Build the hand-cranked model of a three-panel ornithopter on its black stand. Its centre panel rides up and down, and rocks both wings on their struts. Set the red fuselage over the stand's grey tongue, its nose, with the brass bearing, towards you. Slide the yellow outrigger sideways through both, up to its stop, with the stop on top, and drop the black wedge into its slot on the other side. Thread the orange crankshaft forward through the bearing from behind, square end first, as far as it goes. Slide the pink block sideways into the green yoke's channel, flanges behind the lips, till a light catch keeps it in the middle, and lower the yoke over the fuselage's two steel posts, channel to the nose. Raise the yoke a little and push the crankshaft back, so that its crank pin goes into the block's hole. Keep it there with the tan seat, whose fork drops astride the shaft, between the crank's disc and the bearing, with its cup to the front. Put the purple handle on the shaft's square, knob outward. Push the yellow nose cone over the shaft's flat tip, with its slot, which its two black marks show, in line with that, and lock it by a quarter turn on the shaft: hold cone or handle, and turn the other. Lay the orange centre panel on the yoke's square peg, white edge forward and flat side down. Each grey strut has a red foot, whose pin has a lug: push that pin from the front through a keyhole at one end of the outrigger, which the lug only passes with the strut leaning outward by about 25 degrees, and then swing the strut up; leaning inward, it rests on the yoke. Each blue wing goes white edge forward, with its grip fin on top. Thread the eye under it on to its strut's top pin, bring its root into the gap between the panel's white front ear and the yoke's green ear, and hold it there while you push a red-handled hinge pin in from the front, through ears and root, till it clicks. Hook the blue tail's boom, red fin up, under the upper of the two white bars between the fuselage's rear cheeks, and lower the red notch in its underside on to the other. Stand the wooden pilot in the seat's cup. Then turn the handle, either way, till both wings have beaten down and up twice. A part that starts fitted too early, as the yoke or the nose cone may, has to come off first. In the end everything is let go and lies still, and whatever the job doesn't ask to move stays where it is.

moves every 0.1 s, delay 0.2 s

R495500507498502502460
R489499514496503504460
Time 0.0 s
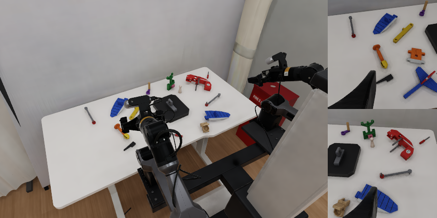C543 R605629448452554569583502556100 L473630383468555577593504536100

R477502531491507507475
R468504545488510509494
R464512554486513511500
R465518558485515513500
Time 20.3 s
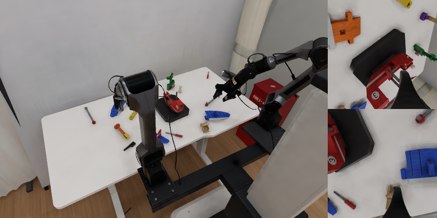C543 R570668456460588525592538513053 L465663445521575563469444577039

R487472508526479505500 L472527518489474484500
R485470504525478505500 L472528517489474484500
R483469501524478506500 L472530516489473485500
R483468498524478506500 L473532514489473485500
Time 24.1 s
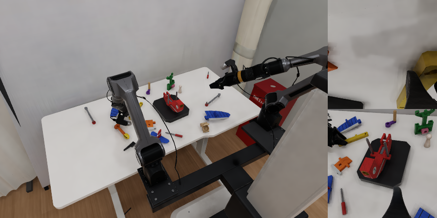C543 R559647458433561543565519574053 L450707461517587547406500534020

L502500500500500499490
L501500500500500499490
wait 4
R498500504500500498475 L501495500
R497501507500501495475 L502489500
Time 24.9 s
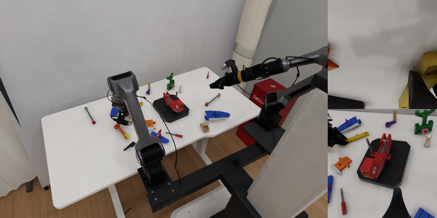C543 R559647458433561543565519574053 L450707461517586547406500534020

R491504510498501489487 L500479495500502500490
R487506514496502485500 L497469491501505502490
R482511510493498481500 L496467475502513504490
R480515504490495480500 L496472460503520505490
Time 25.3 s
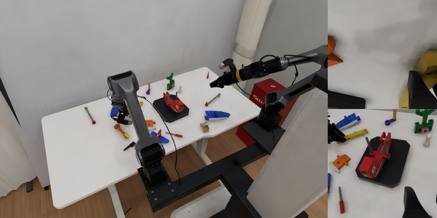C543 R557648460438567541566515574028 L451703461518587547406501535020

R474515494487490482500 L497479447504526507490
R470515486484486484500 L500481442506530508490
R463512479482482490500 L505480443509531508490
R457509473480479494500 L509479445511531507490
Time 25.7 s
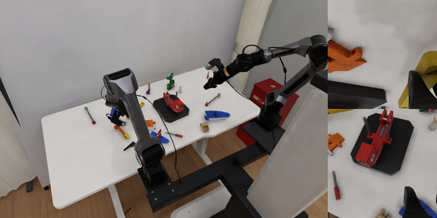C543 R549654459452584527562510578028 L450696446525586544418495557020

R454506470479477500500 L514478449514530507490
R453505468478476503500 L517477451515530506490
R463514470475478506500 L523477466517529507490
R472523471473481507500 L527478479518528508490
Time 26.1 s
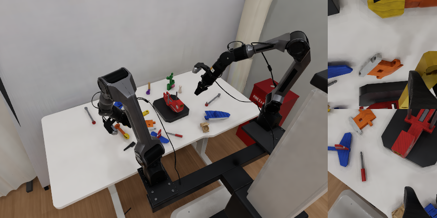C543 R536657449453588495542527587028 L453689429535582545442482579020

R479526476473486510500 L534479502519527509490
R479523482473490514500 L537480518519527509490
R481514490479494515500 L543479528519527509490
R485508495484497513500 L547479530519526508490
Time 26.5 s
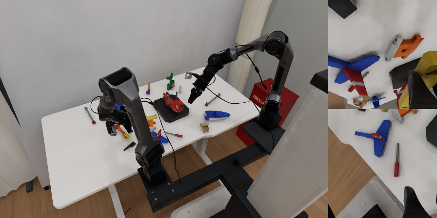C543 R528666441450578463524554580028 L463683427543576548470461587020

R491502498491499508500 L550477530519526508490
R496499498494500505500 L551476529520526508490
R498499498496500502500 L552475526521525508490
R499499498497500501500 L552475523521524507490
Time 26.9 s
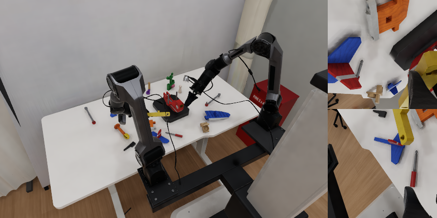C543 R524668440443568453516565574028 L479678437552571548500444583020

R500500498497500501500 L542478516517519505490
R500500499497500501500 L531481512514514504490
L517486507509508502490
L508490504506504501490
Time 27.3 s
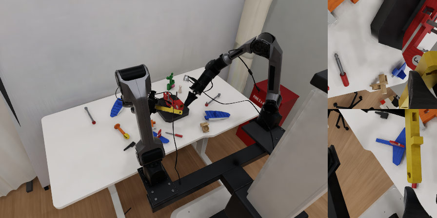C543 R524668440442566452516566573028 L494673443559566547521431569020

L503492502504502501490
L501492502503501500490
L501493502503501500490
L501493502503501500490
